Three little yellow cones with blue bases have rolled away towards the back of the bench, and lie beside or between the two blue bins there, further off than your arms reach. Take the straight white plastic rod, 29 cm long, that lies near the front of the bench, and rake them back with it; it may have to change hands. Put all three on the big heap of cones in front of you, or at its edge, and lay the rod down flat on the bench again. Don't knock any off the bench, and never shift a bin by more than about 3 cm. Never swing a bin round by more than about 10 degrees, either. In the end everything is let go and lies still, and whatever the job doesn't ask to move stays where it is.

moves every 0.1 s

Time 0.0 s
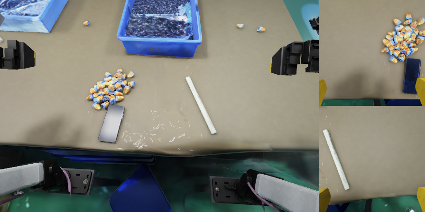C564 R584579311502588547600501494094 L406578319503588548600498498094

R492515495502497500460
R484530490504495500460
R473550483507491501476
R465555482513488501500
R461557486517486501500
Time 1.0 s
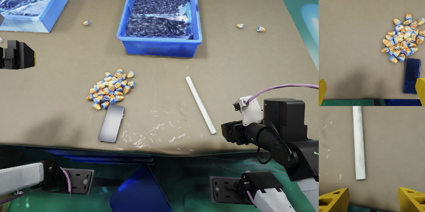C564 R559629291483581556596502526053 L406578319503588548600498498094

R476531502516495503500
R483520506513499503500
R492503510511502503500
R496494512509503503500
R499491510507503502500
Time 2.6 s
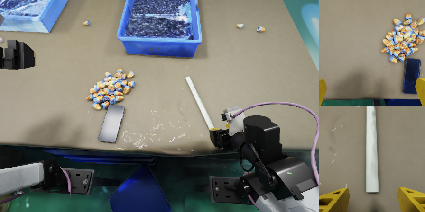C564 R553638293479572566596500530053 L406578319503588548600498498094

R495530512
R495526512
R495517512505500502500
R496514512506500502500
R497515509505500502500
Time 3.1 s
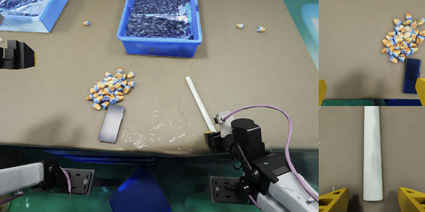C564 R552651294480575563595500530053 L406578319503588548600498498094

R497516508505500501500
R497508508505500502500
R500500500500500500500
R500500500500500500500
R501498496
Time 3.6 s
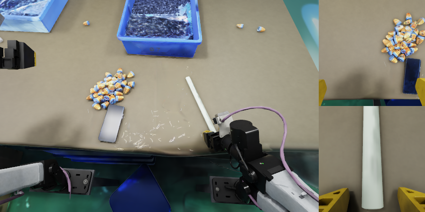C564 R552651296480572566596500530053 L406578319503588548600498498094

R501500496
R501501497497500499500
R500501498496500499500
R500500499496500499500
hold
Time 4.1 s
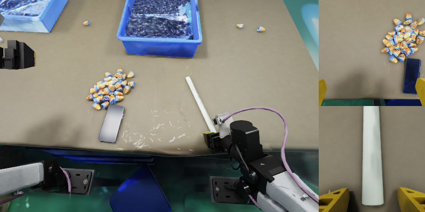C564 R552652295480574564596500530053 L406578319503588548600498498094

R499496502
R499496502
R499496502
R499496502
R499497502
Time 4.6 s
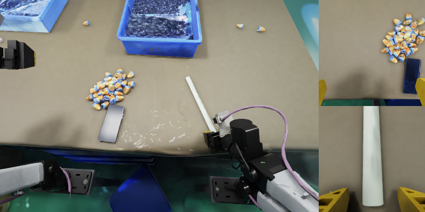C564 R552651295480574564596500529053 L406578319503588548600498498094

hold
hold
hold
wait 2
R499501503502499501494
R497503506504499501494
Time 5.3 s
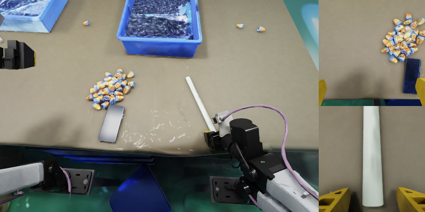C564 R552651295480575564596500529049 L406578319503588548600498498094

R498502506504499501460
R499502504504499501460
R500502501503499501471
R501504499502499500480
R500504499501499500480
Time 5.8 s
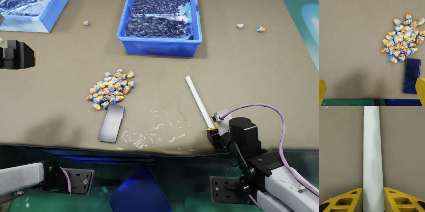C564 R551651297480574565596500530021 L406578319503588548600498498094

R500505498501499500480
R499490506504501501490
R498475514507502502490
R502463522509504502490
R506452530512506503490
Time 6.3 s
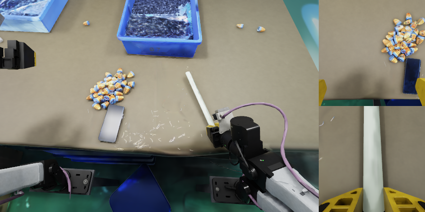C564 R551646300479569569596500529021 L406578319503588548600498498094

R525455538511509501490
R543464540508511499490
R559473542506512496490
R562477543505509495490
R562475546507507494490
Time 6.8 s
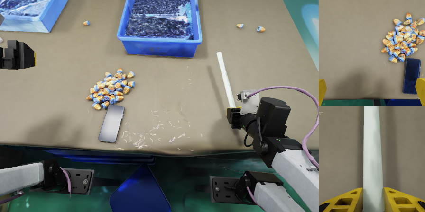C564 R573639314497567574600497506021 L406578319503588548600498498094

R563471549509506494490
R565467552511506493490
R568468553510507492490
R567471554509507492490
R567474554508507492490
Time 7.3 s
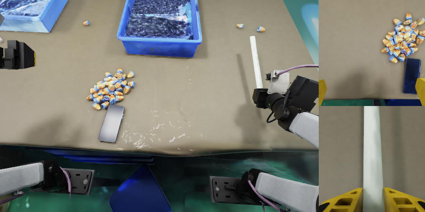C564 R604632333514562577599490490021 L406578319503588548600498498094

R565478556507505492490
R564480558506505491490
R560484562504502491490
R557487564503501491490
R555491567502500491490
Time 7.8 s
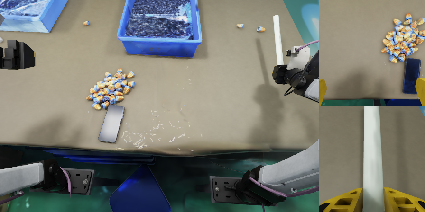C564 R625628356522557579597482485021 L406578319503588548600498498094

R552497566500499491490
R548503564497499492490
R546507561496498493490
R536513549493499495490
R527519538491500497490
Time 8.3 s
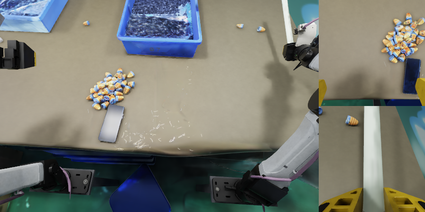C564 R644627383526553581595472488021 L406578319503588548600498498094

R517526526489502500490
R512530522487503501490
R508535520486504502490
R502538521485504502490
R498538518485503503490
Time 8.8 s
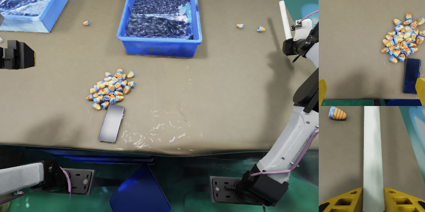C564 R650634394530560574594469487021 L406578319503588548600498498094

R497537514485503503490
R497530505488503503490
R498523497490503503490
R497517493492502503490
R499511496495502502490
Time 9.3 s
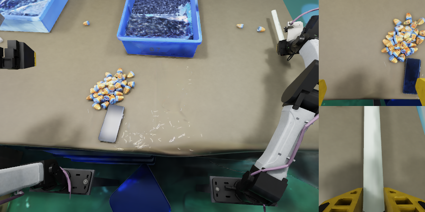C564 R649641397529568568595470489021 L406578319503588548600498498094

R499508499497501501490
R499509500
R499509500
R498507500
R498503500
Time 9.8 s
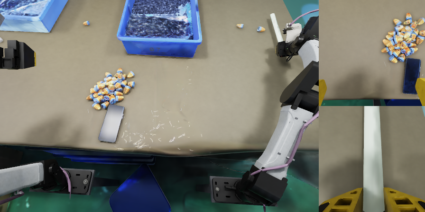C564 R650644396529570565595470489021 L406578319503588548600498498094

R498498501
R499496502
R500497501
R501497501
R501497501
R501497501
R501497501
R501497501
R501497501
R501497501
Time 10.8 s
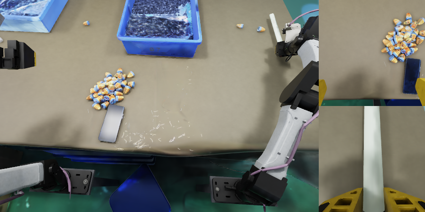C564 R649643396529570565595470489021 L406578319503588548600498498094

R501498500
hold
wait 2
R500506494497502500507
R499513489493503500500
R498516487492503501500
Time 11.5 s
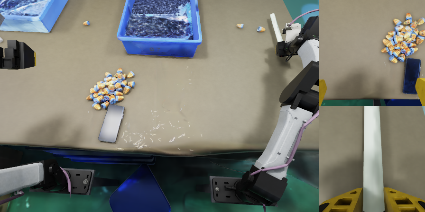C564 R650644396531570564595470488022 L406578319503588548600498498094

R496519486491503501500
R494518489492501501500
R492516491493499501500
R489513495494495500500
R487513497494491499500
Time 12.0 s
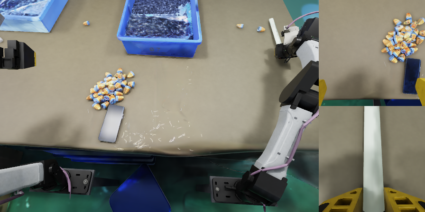C564 R649646394531573561594469489022 L406578319503588548600498498094

R483514500493486497500
R479515502493482496500
R475517503493479496500
R473519504493477496500
R472519504494476496500
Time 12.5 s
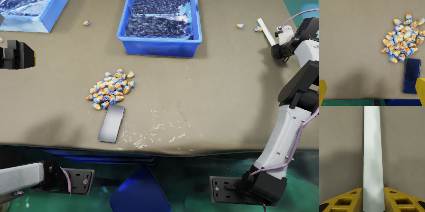C564 R644646396525572564592462507022 L406578319503588548600498498094

R471519503494476496500
R469520503494475496500
R467520502494475495500
R465520502494475495500
R465521501493475496500
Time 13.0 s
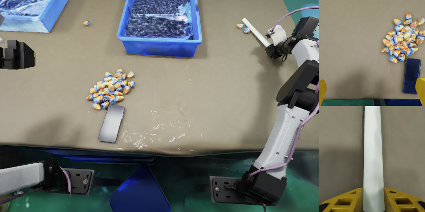C564 R637646399515572568584455529022 L406578319503588548600498498094

R464520499494475497500
R464520496494475499500
R464520493493475500500
R464520490493475500500
R464519487492476501500
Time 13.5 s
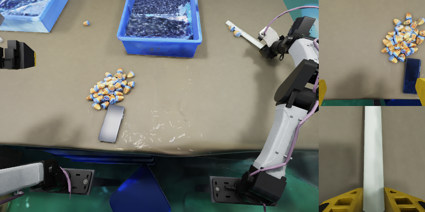C564 R629647401501572570572451550022 L406578319503588548600498498094

R464519486492476501500
R464518483492476501500
R465516482493475501500
R468515479493475501500
R469514476493475501500
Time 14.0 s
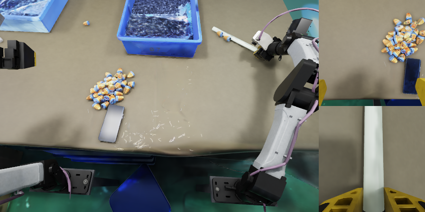C564 R620649398486574566556451567022 L406578319503588548600498498094

R472512473493475501500
R475511470493475501500
R480509466493476501500
R483507464494476501500
R486505459494478501500
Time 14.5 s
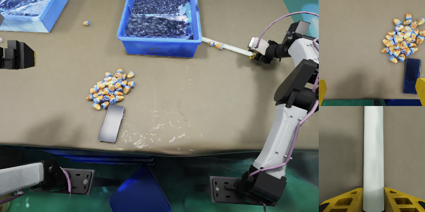C564 R614650393472575560535450579022 L406578319503588548600498498094

R487505451493480501500
R484505442492484502500
R481505438492486502500
R477505435493489501500
R475505436495492501500
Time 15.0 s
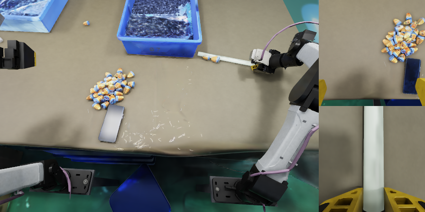C564 R610651376464577553521452585022 L406578319503588548600498498094

R472504434495494501500
R472503435495496500500
R472503435496498500500
R472502434496499499500
R472501434496500499500
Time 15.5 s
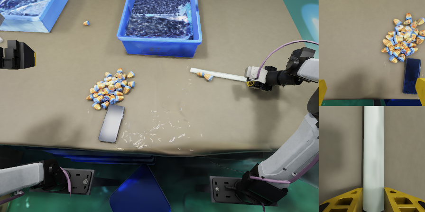C564 R599651352463578550518453586022 L406578319503588548600498498094

R472500436496500499500
R475500441497500499500
R477499447
R481499458
R485498466
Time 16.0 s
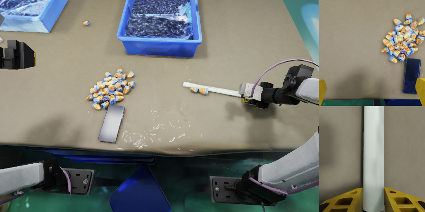C564 R590650334465579549518454587022 L406578319503588548600498498094

R491499477
R494500483
R495501487
R495501487497500501500
R494501486497500502500
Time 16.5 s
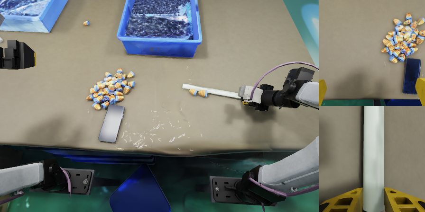C564 R590650331466579550517453586022 L406578319503588548600498498094

R495501488497500502500
R496501491497500501500
R497501494
R497501496
R498500498
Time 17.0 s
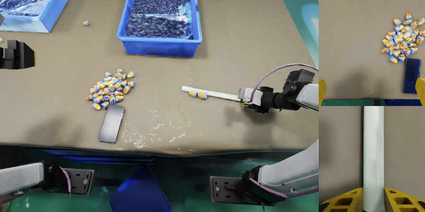C564 R589650329465580548518455587022 L406578319503588548600498498094

hold
hold
hold
hold
R502492511496498505490 L513506506501506499460
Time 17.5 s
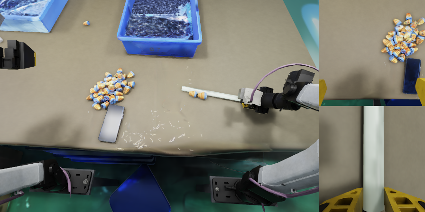C564 R589650328465580548518456588022 L406578319503588548600498498085

R504483521492496510490 L527512511503512498460
R499481535487494513490 L547522520505522497476
R488487539481492514490 L561525526509528495500
R470500534473491514490 L569523531512533494500
R456508531466490513490 L571521534515534493500
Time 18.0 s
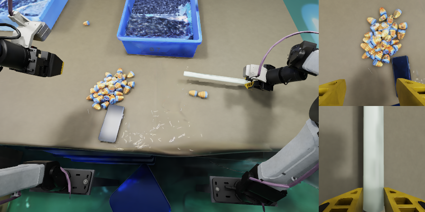C564 R589642348455583534513468594021 L425590325520587545595494469053

R461516519468493510490 L572519537516536492500
R472522505470497506490 L573522539515537492500
R486528488474501502490 L575524540514537491500
R495531485478502499490 L576524538515538491500
R498525488485502499490 L577524535515538490500
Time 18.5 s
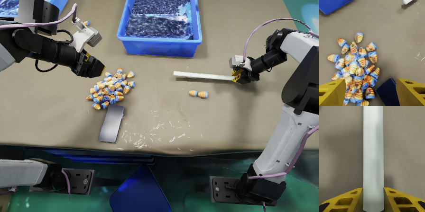C564 R581647353451587510508493599021 L452603337547580539571493430053

R499519492490502500490 L577523533515538490500
R498513496493501501525 L577524531513536490500
R497511497494501501525 L577522530513535489500
R499497497495501501530 L578519529513533488500
R501484496495501501514 L577519525511532487500
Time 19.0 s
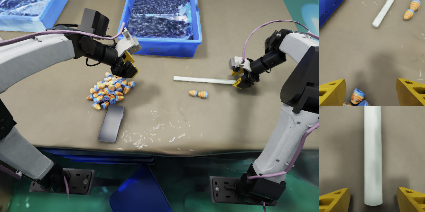C564 R581646352451587507509497600058 L483621350567572519532495406053

R506468493495502500507 L577523521509531487500
R511458489496503499500 L575526518507530487500
R517455481496504498500 L568526514505528488500
R523451476496506497500 L562524510504525489500
R523454477498506496500 L547517504502520491500
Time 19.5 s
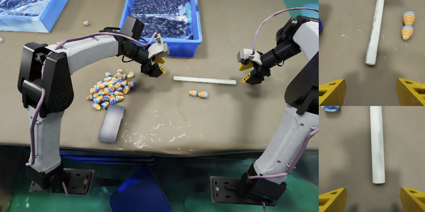C564 R586635349453588506512500599058 L507633359577564503504499400053

R520459481499505496500 L534512499500517493500
R510474487499502497500 L519506494498512495500
R505485492 L510502492498508497500
R502492495 L504501490497505498500
R501493496 L503501491497504498500
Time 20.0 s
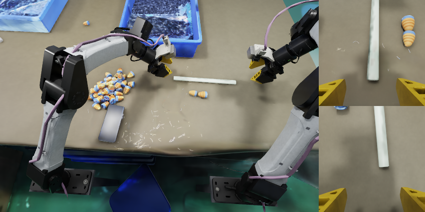C564 R590628345455589506516501599058 L513635360579561497495501400053

R501493498 L504501492497504498500
R501493498 L504501492497504498500
R501493499 L503501493498503498500
R501493500 L503502495
R500493500 L502503497
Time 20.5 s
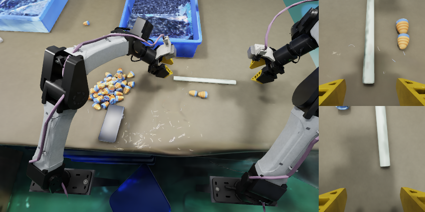C564 R590627345456590506516501599058 L514634358580559493492499400053

R500495500 L501503499
L500504500
L499504501
R500503501 L499502501
R500503501
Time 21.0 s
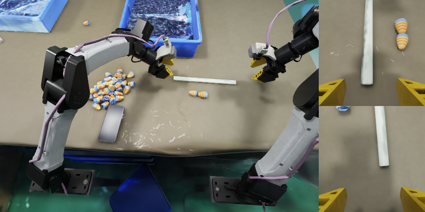C564 R590626345456590507516500599058 L514635357580559492492499400053

R500503501
R501502501
R500502501
R500502501
R500503500
R500503500
R500503500
R500503500
R500503500
R500503500 L509508502499500497500
R500503500 L520516504499500493500
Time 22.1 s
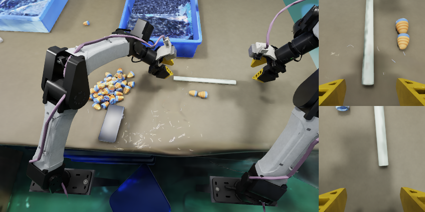C564 R590625345456590507516500599058 L514635358581558493492500400053

R500503500 L523524503499501491500
R500503500 L524527501498501491500
R500503500 L517525499498501493500
R500503500 L511520500499500494500
R500503500 L506514501500500496500
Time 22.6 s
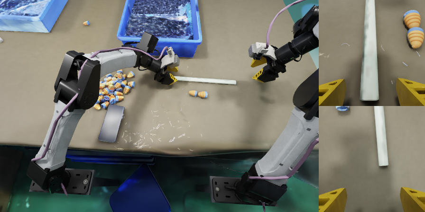C564 R590625345456590507516500599058 L520648358584553492491499400053

R500503500 L505512501500500497500
R500503500 L504512501
R500502500 L504513500
L503510498
L502506498
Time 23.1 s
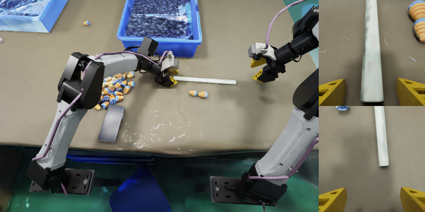C564 R590626345456590507516500599058 L520652359585552492491501400053

L502502498
L502502498
L502503498
L502502498
L502502498
L501502498
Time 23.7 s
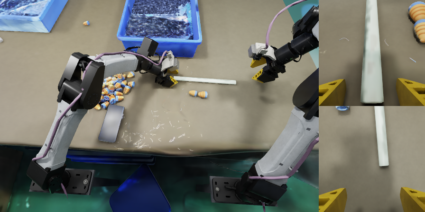C564 R590626345456590507516500599058 L520652359586551492491500400053

L501502498
L501502498
L501502499
L500502499
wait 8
L500502499499500500481
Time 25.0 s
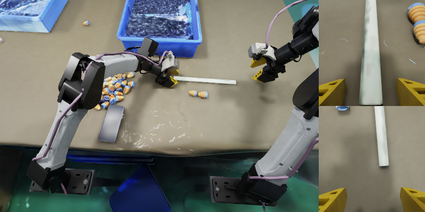C564 R590626345456590507516500599058 L521652359586551492491499400048

L500502498499500500481
L499501499499500501460
L499502499499499501466
L499502499500499501480
L499502500500499501480
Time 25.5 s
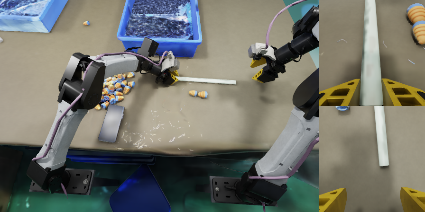C564 R590626345456590507516500599058 L521652358586550491490499400021

L499502500500499501480
L493486498499499498490
L487470496499499495490
L478449494498499492490
L473429496499499489490
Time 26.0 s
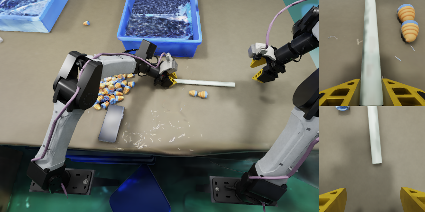C564 R590626345456590507516500599058 L518651354586549489491494401021

L461416505503496486490
L452404514508493483490
L437406521512488484490
L427415525515485485490
L420427526516483488490
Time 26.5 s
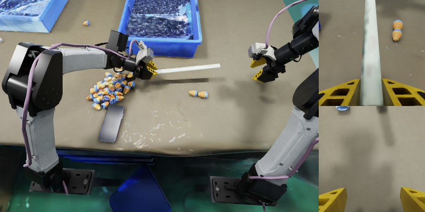C564 R590626345456590507516500599058 L493634356590543503507492401021

L417434525516482490490
L417438526517482491490
L417439525518482493490
L417443527518483494490
L416447527518483496490
